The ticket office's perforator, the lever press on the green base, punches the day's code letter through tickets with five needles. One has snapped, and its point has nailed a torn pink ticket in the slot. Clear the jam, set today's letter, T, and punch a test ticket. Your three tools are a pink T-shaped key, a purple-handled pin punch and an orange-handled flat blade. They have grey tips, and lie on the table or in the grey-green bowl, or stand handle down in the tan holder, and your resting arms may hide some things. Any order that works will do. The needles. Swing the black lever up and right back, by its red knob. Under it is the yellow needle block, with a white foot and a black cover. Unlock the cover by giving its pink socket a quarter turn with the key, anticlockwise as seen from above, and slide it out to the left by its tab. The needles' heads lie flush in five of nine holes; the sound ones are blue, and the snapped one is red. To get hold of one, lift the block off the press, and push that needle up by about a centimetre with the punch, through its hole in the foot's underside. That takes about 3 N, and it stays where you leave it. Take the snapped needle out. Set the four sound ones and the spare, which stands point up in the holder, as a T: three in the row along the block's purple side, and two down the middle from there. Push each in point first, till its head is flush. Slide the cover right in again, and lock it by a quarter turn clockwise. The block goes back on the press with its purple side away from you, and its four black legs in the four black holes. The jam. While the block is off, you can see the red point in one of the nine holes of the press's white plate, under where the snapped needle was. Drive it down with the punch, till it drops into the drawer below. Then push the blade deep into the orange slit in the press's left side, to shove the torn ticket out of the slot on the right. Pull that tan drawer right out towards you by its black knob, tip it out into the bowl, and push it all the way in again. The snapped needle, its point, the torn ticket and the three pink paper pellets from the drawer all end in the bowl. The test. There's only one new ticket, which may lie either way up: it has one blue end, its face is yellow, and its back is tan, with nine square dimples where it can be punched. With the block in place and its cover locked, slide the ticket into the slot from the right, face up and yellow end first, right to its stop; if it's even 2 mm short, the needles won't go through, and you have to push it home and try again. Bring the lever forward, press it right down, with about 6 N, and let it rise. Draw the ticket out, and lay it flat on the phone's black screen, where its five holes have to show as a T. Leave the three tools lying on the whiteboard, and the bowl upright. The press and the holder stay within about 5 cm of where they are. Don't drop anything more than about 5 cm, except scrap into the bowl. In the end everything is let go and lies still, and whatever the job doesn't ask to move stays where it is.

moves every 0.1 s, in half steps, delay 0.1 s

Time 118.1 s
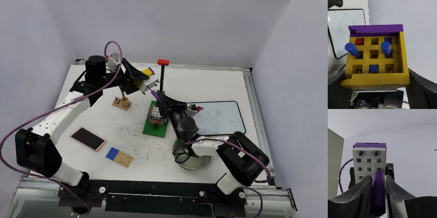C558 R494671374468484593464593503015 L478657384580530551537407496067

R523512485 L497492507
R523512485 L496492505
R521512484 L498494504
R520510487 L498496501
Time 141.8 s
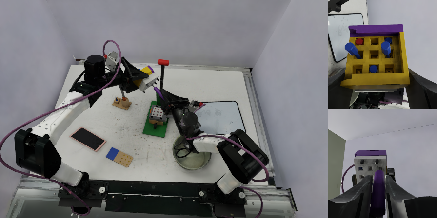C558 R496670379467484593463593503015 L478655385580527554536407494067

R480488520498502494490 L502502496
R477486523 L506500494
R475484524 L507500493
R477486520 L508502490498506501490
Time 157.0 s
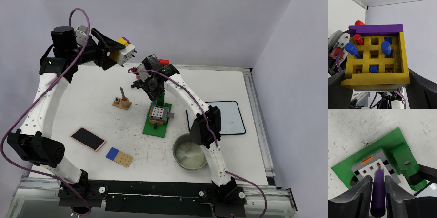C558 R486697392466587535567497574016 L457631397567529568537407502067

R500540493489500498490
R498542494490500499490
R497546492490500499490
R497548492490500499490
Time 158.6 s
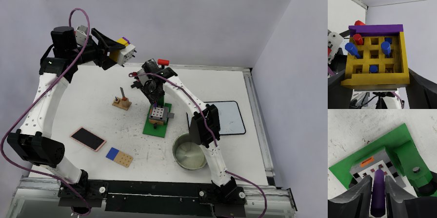C558 R486704391467589531568499574016 L457631397567529568537407502067

R500496500
R500496500
hold
R500496500
R500496500
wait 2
R502480499
R502464499
R502464499
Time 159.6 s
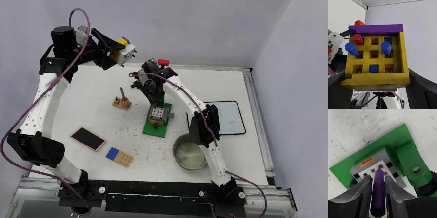C558 R485702392467589531568499573016 L457631397567528568537407502067

R503474498
R512498497
R518510498492500496490
R516510502493500497490
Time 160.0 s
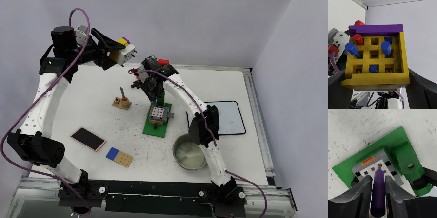C558 R485699392466588533568499573016 L457631397567528568537407502067

R512514500493500497490
R506512498
R501508497
R499512496
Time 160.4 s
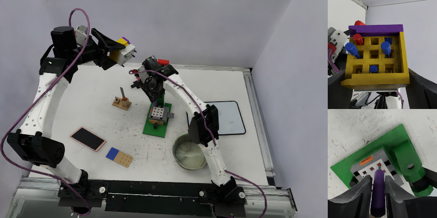C558 R486701392467589531568500573016 L457631397567528568537407502067

R499518496
R499518496
R501514497
hold
hold
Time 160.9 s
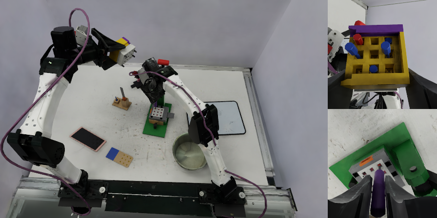C558 R486703392468590530568500573016 L457631397567528568537407502067

hold
hold
hold
R501498497
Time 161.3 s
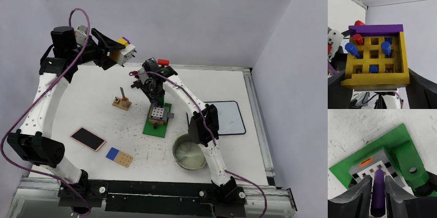C558 R486704392468590530568500573016 L457631397567528568537407502067

R501496497
R501496497
R501496497
R501492497
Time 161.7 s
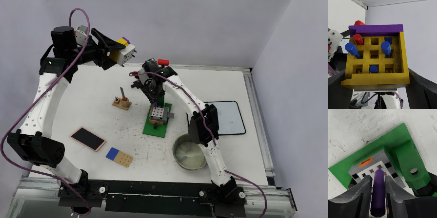C558 R486704392468590530568500573016 L457631397567528568537407502067

R501492497
R501496497
R499502498503498501490
R499506498
R499512498
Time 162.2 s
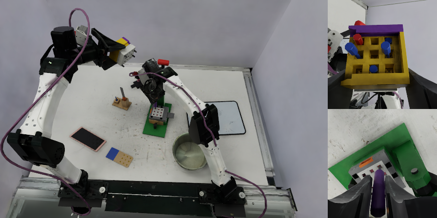C558 R486704392467589531568500573016 L457631397567528568537407502067

R497518499
R497524499
R498522501
R498518504
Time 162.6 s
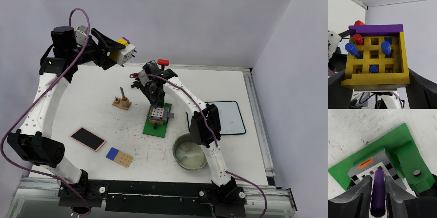C558 R486707392467589531568500573016 L457631397567528568537407502067

R498516501
R498518501
R498512501
hold
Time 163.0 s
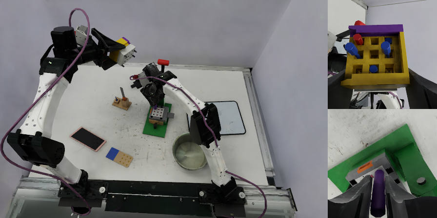C558 R486709392467589530568500573016 L457631397567528568537407502067

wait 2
R502484499
R503466501
R503448498
R505432497
R505430497
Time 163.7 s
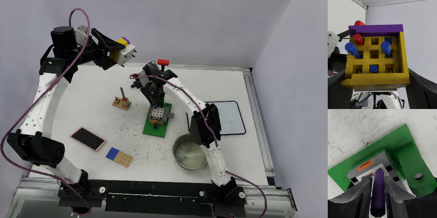C558 R486704392466589531568500573016 L457631397567528568537407502067

R507440496
R507470493494498494490
R508504490490498492490
R532514472491496494490
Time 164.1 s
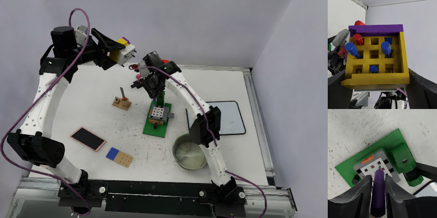C558 R486692393464587535568499573016 L457631397567528568537407502067

R551506462494494499490
R548494464499492503490
R557452484515492516490
R559436502526490526490
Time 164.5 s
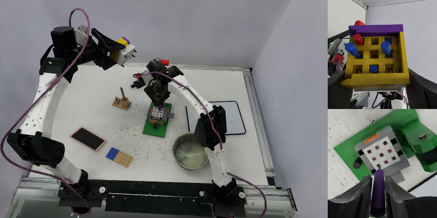C558 R492698384467591526566503575016 L457631397567528568537407502067

R572450493525486527490
R552462502520488520490
R549474513523484523490 L503510493503498505490
R550490518524480525490 L506518487508498512490
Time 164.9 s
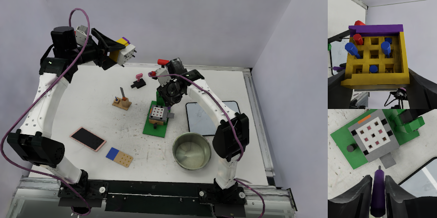C558 R505690382456583533564504577016 L457631398567528568537407502067

R570506512520476527490 L507526478511496517490
R554494517519482521490 L504510481513496516490
R548486526524480525490 L509504470519496521490
R544492524528476527490 L509506466524494525490
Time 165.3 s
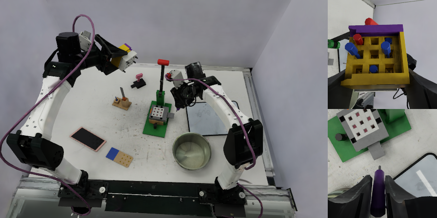C558 R517693382446577535561506579016 L458637396565532569543410502067

R557506518524474530490 L510522460525494531490
R576508522525476531490 L511530459526492536490
R575502527528474532490 L509530466527492537490
R566500521529470533490 L505530471529490536490
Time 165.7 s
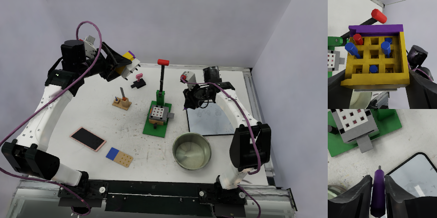C558 R530697384435566536555508583016 L462643388561536571555417495067

R561504524529468533490 L502532474529488536490
R558516526529468533490 L503534479529488536490
R558534529525468534490 L504530481529488536490
R542554539520470530490 L507532486530488538490
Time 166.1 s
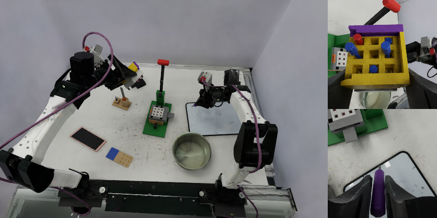C558 R542698388423552538546504589016 L465651382554539574568428488067

R529560548516474528490 L508536490530486538490
R517552556518476527490 L507538493531486537490
R509534554519480521490 L511546502531486537490
R509524547518486520490 L514552507532484538490
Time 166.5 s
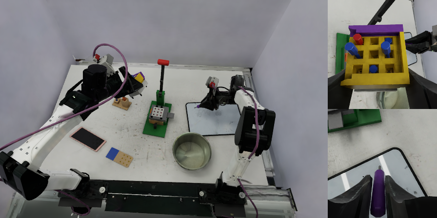C558 R547711394415542532537505593016 L470660377548541578580442481067

R506514534513490516490 L514542515532484534490
R503516527510492512490 L517544522534484533490
R503520522509494511490 L518546531533484531490
R502528518508496509490 L524558537531482532490
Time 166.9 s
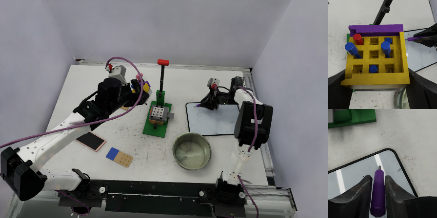C558 R547715397413538531534502594016 L475670376541539582587458476067

R503522515505496508490 L516546532522484526490
R504524509503498508490 L518550531522484526490
R506528501498498508490 L518548531525484527490
R507532500498498508490 L525558531530484531490
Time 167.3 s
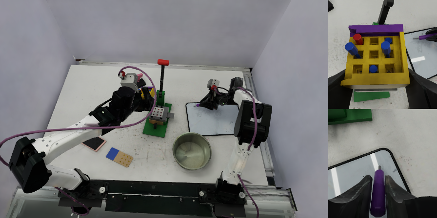C558 R548716399413537532534499594016 L480679378535537586592471475067

R505530497497498509490 L521548525522486526490
R507536493494498509490 L518554524520484527490
R508540490494498509490 L516548528525482527490
R511544488494498509490 L523554528529482529490
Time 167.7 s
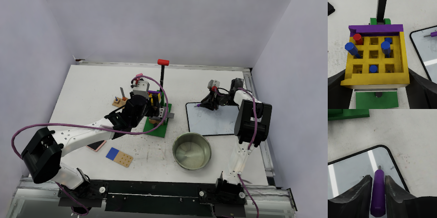C558 R549718399413537532534498594016 L485689379531535588595484473067

R513554487495498511490 L523566521525484531490
R513560487494498509490 L520566516521484529490
R510560486492498505490 L506540513518484520490
R508558487489498502490 L499520510515484512490
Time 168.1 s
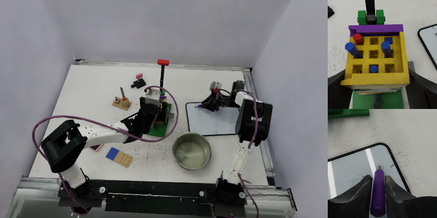C558 R551720399411532532533497594016 L492701381526531591596500473067

R507556488489500498517 L490510507512486507490
R507556488488500496517 L486512507511486505490
R507556488485502495516 L483518507506488506490
R505546489486500497500 L483520504504488509490
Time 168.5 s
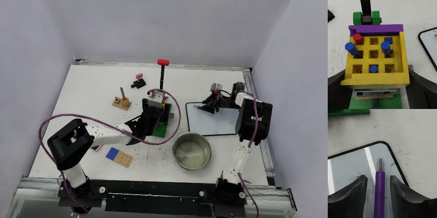C558 R551723398411533532533498595032 L493701381525527593597500475067

R521514484490500499500 L483516504503488508490
R534484482 L483512504503488508490
R539462486 L485512503503490508490
R540450495 L484514501503490508490
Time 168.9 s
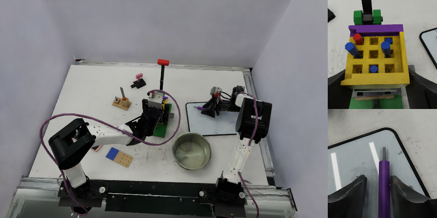C558 R555727395411535530533502594032 L493702382524527593597500475067

R531452496 L487512502503490508490
R523454495 L488510500502492506490
R518458495 L491504501501496504490
R517462496 L494500502
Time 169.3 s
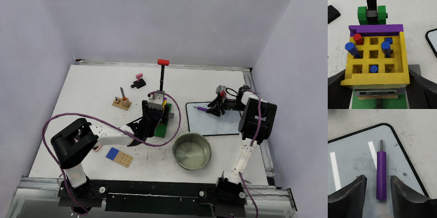C558 R559723394411535530533501594032 L492704382519526594598504479067

R515464497
R514464500
R516466502
R514468503
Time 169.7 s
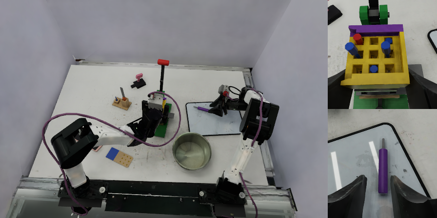C558 R561721393411535530532501595032 L491704382519527595598504479067

R509472503
R508478504
R503480505
R504480507 L502496499
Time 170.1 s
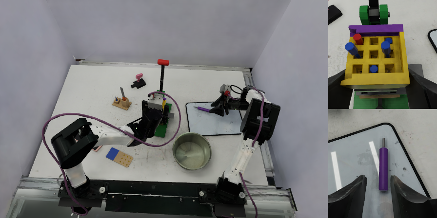C558 R561720393411535530532501595032 L491704382519527595598505479067

R505480508
R505480508 L503498498
R505482508 L503498498
R502490503 L502498499
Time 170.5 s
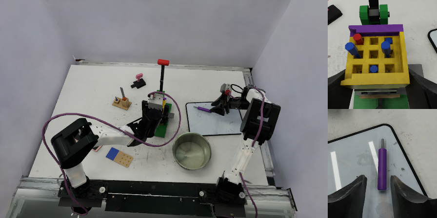C558 R562718394411535530532500595032 L491704382519527595598505479067

R498494501
hold
hold
hold
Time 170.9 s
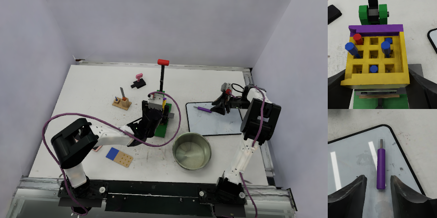C558 R562718394411535530532501595032 L491704381519527594598504479067

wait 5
L498504504498498497490
L496512505496496493490
L498522504496496493490
L501530502497496495490
L499530503
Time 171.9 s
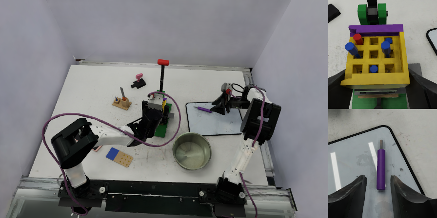C558 R562717394411534530532501595032 L491705381520527594598503479067

L502530503
L503534505
L503538505
L502544503
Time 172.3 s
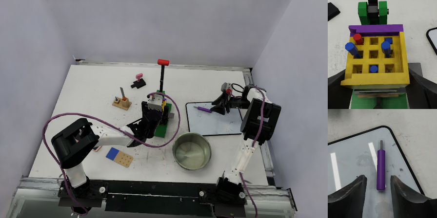C558 R562717394411534530532501595032 L492706381520527594598502479067

L502546503
L502540503
L503534505
L502526503
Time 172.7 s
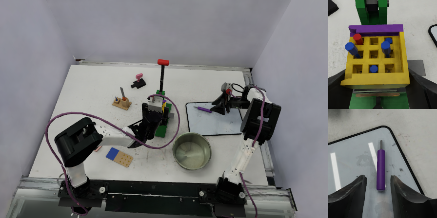C558 R562717394411534530532501595032 L491709381520527594598503479067

L502526503
L501526504
L501526504
L499524503
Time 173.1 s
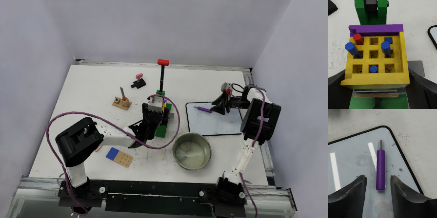C558 R562717394411534530532500595032 L492709381519527594598502479067

L503518501
L502508499
L502504499
hold
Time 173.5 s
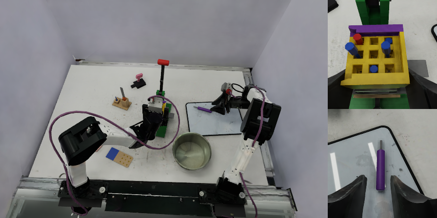C558 R562717394411534530532501595032 L491711382518527595598502481067

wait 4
R476486492497496495500 L502502499499502498525
R452470486493492490500 L502502499500502500525
R432456477493490486500 L502502499500502500524
R418442470494488480500 L494508499499500506500
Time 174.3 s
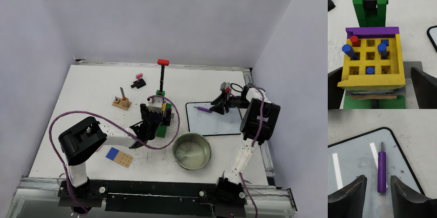C558 R560716394411534529532503595032 L493710382520526595598498480089

R419438460494488476500 L491512497497500509500
R452460467494494480500 L489514498497498509500
R457472464491496479500 L489514498497498509500
R457482456488498479500 L489512498497498509500
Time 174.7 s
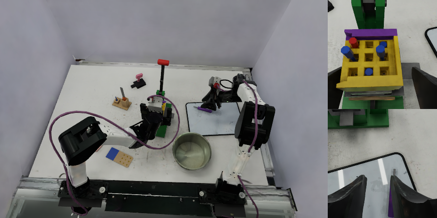C558 R546705391411540521524501597032 L493710382520526594598498479091

R444476448489498476500 L492510498498498508500
R454474459494498480500 L492508498499498506500
R455466460498498479500 L490492485
R461470459498502479500 L487478470
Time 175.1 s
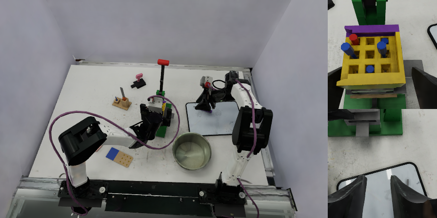C558 R537700385413546517520503598032 L492712381520528594598500480091

R452472448496502476500 L488464456
R464480457497502481500 L494452466
R463474458500502481500 L495434463504500492500
R468476454500506481500 L487434463503498491500
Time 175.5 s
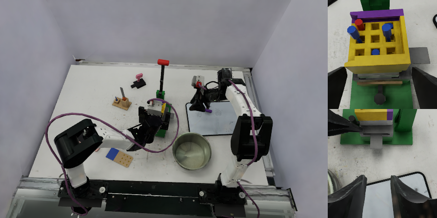C558 R528694379415551515519503598032 L490710377519529594598504479091

R461474444498506479500 L476438453500498493500
R469478456501506483500 L485448462500498493500
R469474456505506485493 L467448471496498493500
R475478454505510485493 L448454479491498497500
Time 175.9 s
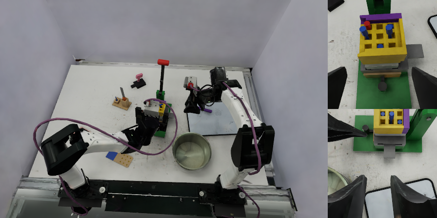C558 R521687372417554514518502598030 L487704371519530594598504479091

R467478443503510483494 L428454478486500500500
R474480457506508487500 L447458485488502496500
R477476458507510488500 L442462488486502497500
R484480458506514491500 L437474484481504500500
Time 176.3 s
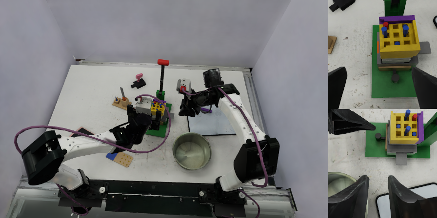C558 R515682364419557515518500598025 L478697369518534592598503480091

R479480447503516491500 L424472478475506502500
R480482455506512491500 L437470481482504498500
R475474466509514496500 L441466479482506498500
R470478477509518499500 L442468478480508499500
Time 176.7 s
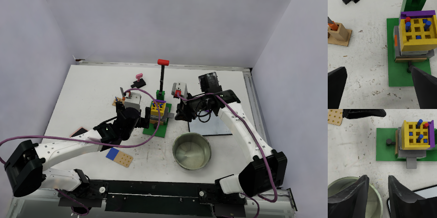C558 R511676356420557518521499598025 L467693367518542589598504479091

R461478473508520502500 L429464480477508501500
R470480484508518502500 L447456485484506498500
R468486524512520504500 L478456488492508496500
R461496561511522505500 L504468492498510497500
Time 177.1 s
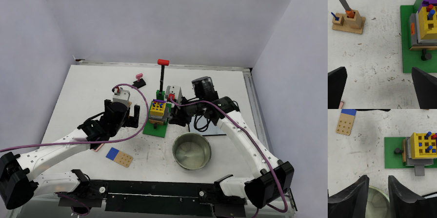C558 R504672350419555520524499597025 L456691365516551585598503479091

R448506582511520505500 L509478496498508497500
R440510594511518505500 L508474502501506494500
R440502602517518508500 L511468505504504492500
R441486606522518512500 L510466508506502491500
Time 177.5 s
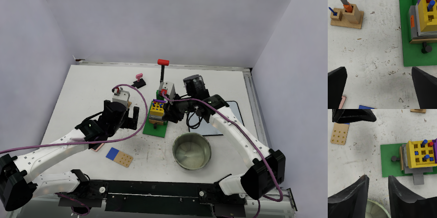C558 R496678358419555522528503596025 L456692363518554582597504476091

R457476583524516511500 L510466508507502493500
R454476583524514511500 L506474506506502494500
R450482583522514512500 L502484503
R438488596522514512500 L501492502
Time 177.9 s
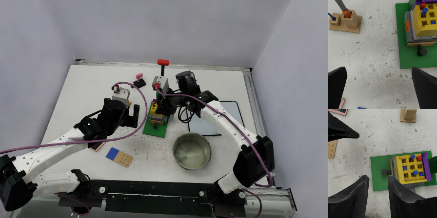C558 R490679367418551526531502595025 L457689364520552583597502476091

R453490578518514510500 L501494502
R452492577518514510500 L501496502
R451488578520514513500
R438490588522514515500
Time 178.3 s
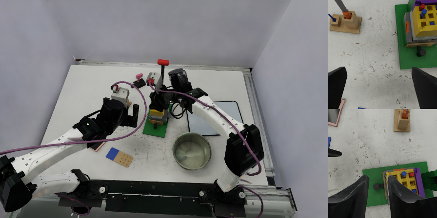C558 R483683376417548528534502594025 L457688364520552583597502475091

R452490572519514511500
R451496571519514511500
R447494573520514513500
R435496583523514516500
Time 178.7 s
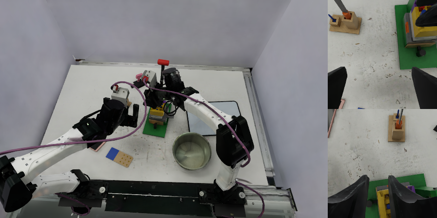C558 R475688383416545530535503594025 L457688364520552583597501475091

R451494571520514513500
R450500566519514514500
R449498567520516516500
R439496574522516519500
